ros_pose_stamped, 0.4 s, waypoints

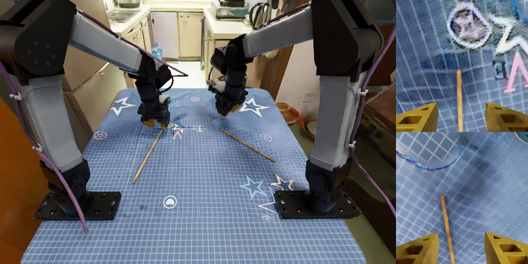R 330 -116 86, 17 2 -99, 63 -77 9, 35. L 296 148 49, 12 -6 -99, -22 -97 4, 37. Camera -237 4 478, 76 -1 -66, -1 -100 0
right_pose: {position: {x: 0.3304, y: -0.1163, z: 0.0860}, orientation: {x: 0.938, y: 0.337, z: 0.081, w: 0.020}}
right_gripper: {position: 0.0355}
left_pose: {position: {x: 0.2961, y: 0.1476, z: 0.0491}, orientation: {x: 0.992, y: -0.111, z: 0.061, w: 0.025}}
left_gripper: {position: 0.0365}

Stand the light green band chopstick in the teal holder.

right_pose: {position: {x: 0.2981, y: -0.1137, z: 0.0476}, orientation: {x: 0.926, y: 0.376, z: -0.024, w: 0.006}}
left_pose: {position: {x: 0.2958, y: 0.1478, z: 0.0493}, orientation: {x: 0.992, y: -0.110, z: 0.061, w: 0.025}}
